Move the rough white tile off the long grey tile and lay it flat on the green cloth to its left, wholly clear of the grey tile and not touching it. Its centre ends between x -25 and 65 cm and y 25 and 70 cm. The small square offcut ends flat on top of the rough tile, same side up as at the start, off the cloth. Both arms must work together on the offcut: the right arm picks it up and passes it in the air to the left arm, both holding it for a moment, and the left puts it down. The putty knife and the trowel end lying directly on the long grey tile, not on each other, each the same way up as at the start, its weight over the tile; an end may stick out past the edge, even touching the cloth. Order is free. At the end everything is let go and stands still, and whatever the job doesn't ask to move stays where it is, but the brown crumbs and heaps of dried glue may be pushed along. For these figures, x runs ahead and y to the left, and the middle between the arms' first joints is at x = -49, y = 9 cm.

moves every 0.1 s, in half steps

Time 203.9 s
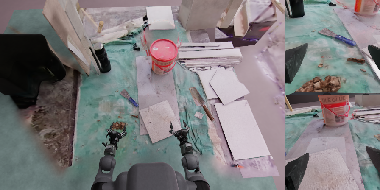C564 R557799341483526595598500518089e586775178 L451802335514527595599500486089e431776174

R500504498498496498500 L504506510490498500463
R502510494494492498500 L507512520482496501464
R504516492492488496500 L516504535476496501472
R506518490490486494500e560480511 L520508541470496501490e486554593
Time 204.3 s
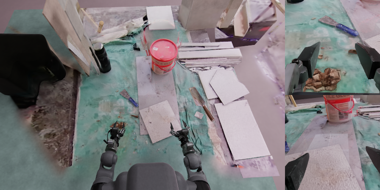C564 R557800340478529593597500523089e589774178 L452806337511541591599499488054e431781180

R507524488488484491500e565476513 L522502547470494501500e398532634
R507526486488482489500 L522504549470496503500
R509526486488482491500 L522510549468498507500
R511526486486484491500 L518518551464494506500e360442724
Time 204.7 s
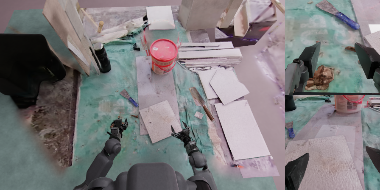C564 R557804337469537588594497534089e600770181 L456808345508560580600495494053e405782210

R511528486486484491500 L518522555464490506500e424452717
R509526488488482491500 L515520563466486506500e479466695
R511526488488482491500 L515516569472484505500
R511524488488482491500 L519518567474482501500
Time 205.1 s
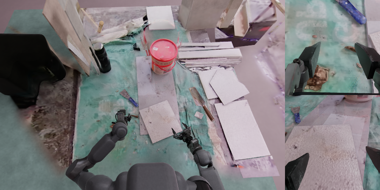C564 R558810334460548578588496548089e611766186 L461814357499580560600497507053e401776250

R508524490488482491500 L521524563474478499500e559498617
R510524490488484491500 L517524565478476501500e557488611
R510524490488484491500 L517526563482472501500
R508524490488482491500e554466538 L517528561484470501500
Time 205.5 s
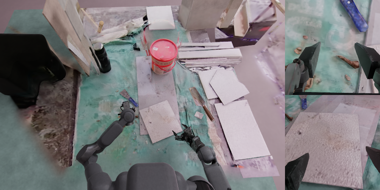C564 R559815331453556568581496558089e619762191 L466820368491588546597497525053e412774271

R508524490488482491500e558462543 L513528561488468501500
R509526488488482491500 L507522564494466504500
R507526486486482491500 L513526557496466504500e548446580
R508522490488484493500 L510524552498468504500e553456566
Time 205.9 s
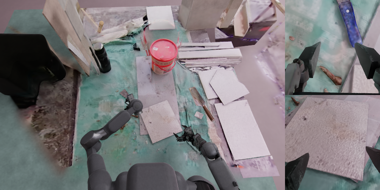C564 R560819329449563558574498567089e627756198 L470824378482590539589499545053e418763288

R506514496494490496500 L502514536500478504500
R506512496494492496500e529472529 L501512528500480502500
R502512494494492496500e531468531 L503512526502480502500
R504512496494492496500 L507512526502482502500e531472531
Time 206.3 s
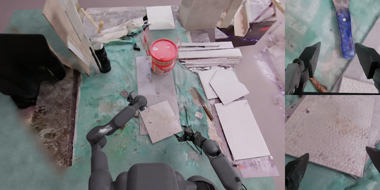C564 R561822328447567552569499572089e633751204 L472827384475590536582499558053e427760295

R502510494496492498500 L503510520502486502500e521466531
R502506498 L497502518502490504500
R504506500498498498500 L499504512500492502500
R502506498496496498500e517478519 L503506512500492500500e513476519
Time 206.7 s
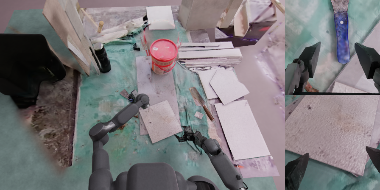C564 R561823327446569548566500575089e635749207 L473829387472590534576499565053e431755299

R502506498e521474523 L501506514502490500500e513470521
R504506498498496496500 L497500518502490504500
R502508496 L501504514502492502500
R502504498 L502502508
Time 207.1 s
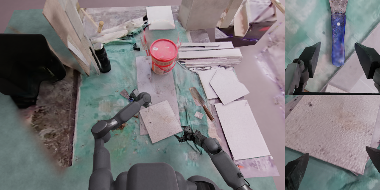C564 R561824326446570546565500576089e637746210 L474830390469589533572499569053e434752302

Re506492508 L498500504e500486508
Re506492508 Le498486508
R502504498 L496496504
R500504498 L494498502
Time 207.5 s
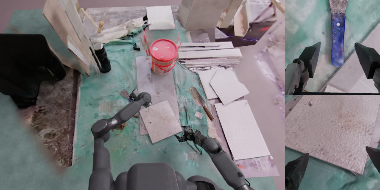C564 R561824326446570546565500576089e638745211 L474830390469589533572499569053e434751303

hold
hold
hold
hold
R504504504492498492500 L496520510
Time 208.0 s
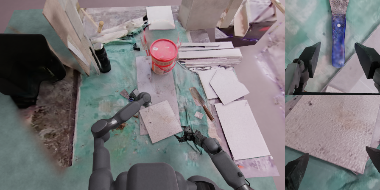C564 R561825326447572545565500576089e638745212 L473830391469589534572499569053e434751303

R508508506487498485500 L487540519
R509506516483498477500 L479556519
R509508518479498473500e525468601 L475562517
R505502522479498471500e541394654 L477554513e518500505
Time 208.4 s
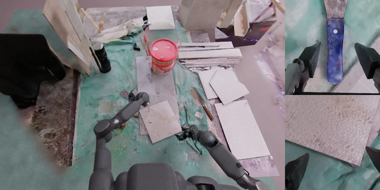C564 R563828328458584534565502576089e642741226 L471840395470589534572498569053e437752303

R515506523477496469500 L480544509e516496505
R539514520476500463500e509318697 L486520507498500502460
R543514514477502467500e498336668 L496506502498500500460
R571518519472506455500e473300703 L500500500500500500460
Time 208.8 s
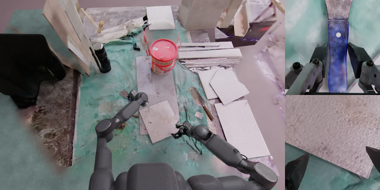C564 R554829328459588526560504580089e644731246 L468844396469589533572499569031e439752303

R597520524465508442500e435254741 L500500500500500500470
R619524529459508432500e394228768 L500500500500500500470
R643518534465510430500e393230737 L500500500500500500470e500486506
R676508544475512429500e399230702 Le500484508
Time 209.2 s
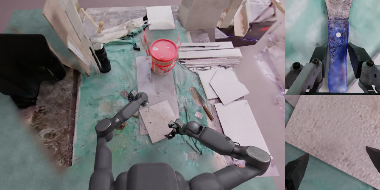C564 R542833325460591512557514581089e639723266 L469844396470589533572499569031e439751304

R702496553485514429500e407238658
R712488560493516436500e415258616
R701478561499516444500e426290579
R668474556504514458500e440334549
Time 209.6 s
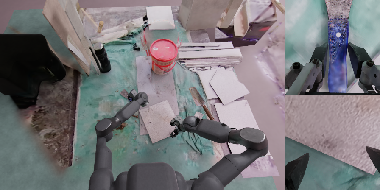C564 R555835327477597506560509579089e630702283 L469844396469589533572499569031e439750304

R614486545500498464500e425386557
R555508524489484469500
R512522511489470483500 L500476502e490476510
R506526506496466492500e434478551 L500456502e481468511
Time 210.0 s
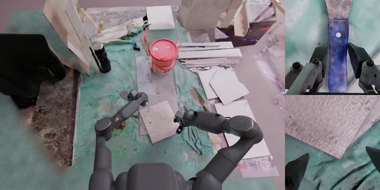C564 R569835333495600502554500584089e617688294 L469843395470590532572499570031e438749305

R506520498498480496500e442474537 L498456506
R506518498498484496500 L504466500
R504520502500486498500 L504470496
R502522500500486500500 L504468502
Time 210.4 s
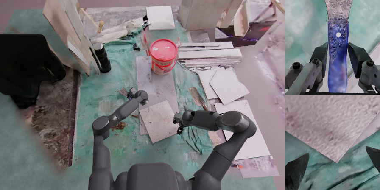C564 R570840334496600502541500591089e608685300 L468835396469589533572499569031e435744306

R500518496498490500500e461492522 L502472502
R500512498e457486522 L502484500e496476508
R504510500 L502492500e500476508
R502512502 L498496504
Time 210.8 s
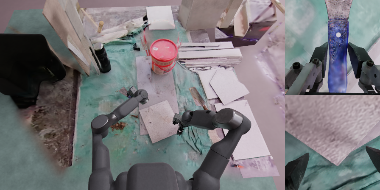C564 R570842333497600501538501592089e603685303 L468832396469589533572499570031e434741307

R498516500
R496516498e479506513
R496516500e477504513
R500510500 Le502484506
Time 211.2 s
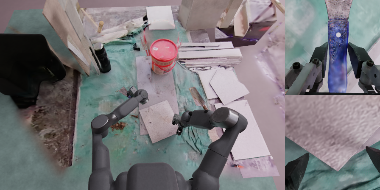C564 R569845334496600501538501592089e600686305 L469832396470589533572499570031e434740307

R502506498 Le502484506
L498496502
hold
L502502496
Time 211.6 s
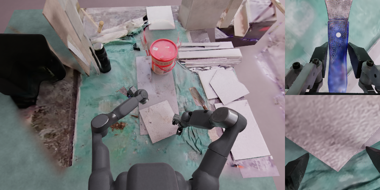C564 R569845334497600501538501592089e600686305 L468831396469589533572499569031e434739308

L502504496
hold
hold
hold
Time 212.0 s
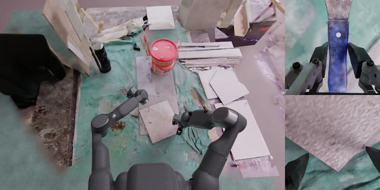C564 R569845333497600501538501592089e600686305 L468832396469589533572499569031e434739308

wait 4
R494500502 L482496497500508500490
R488500501 L462494492500518500490
R484498505 L440490489500524502490
R484498507 L441490485500526502490
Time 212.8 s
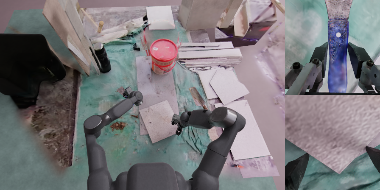C564 R568845333497600500538501592089e598686306 L460831395473589537580499560031e422736305

R479498511 L443488485500528500490
R475498513e473496511 L441490485500528500490
R467498519e467496515 L439488485500528500490
R463496522 L441490483500528500490
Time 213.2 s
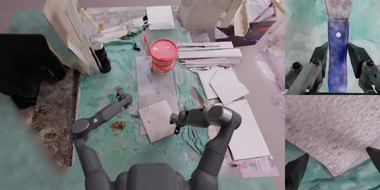C564 R564846335498600500539501592089e594686308 L449829392482589542590499543031e407732298

R457496526 L439490483500528500490
R449498528 L437490483500526502490
R436498533 L439488483500526502490
R426498537 L441490485500526500490e446486452
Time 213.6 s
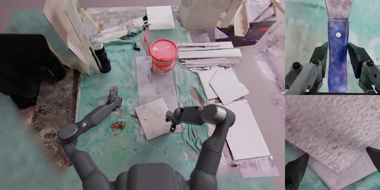C564 R556846340498600500539501592089e588688311 L437826390490589545597499524031e395728290

R445498528e457502514 L460494490500516500490e467492469
R445498526e455502514 L466496490498512500490
R441498529 L468496489498518500490
R449498526 L462494494500510502490
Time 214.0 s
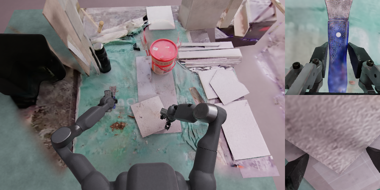C564 R546846345498600500538501592089e580689314 L429825388495589545599499513031e389725284

R441496527 L480498495
R439498529 L502500498
R445498528 Le502482506
R441498529 Le502480506
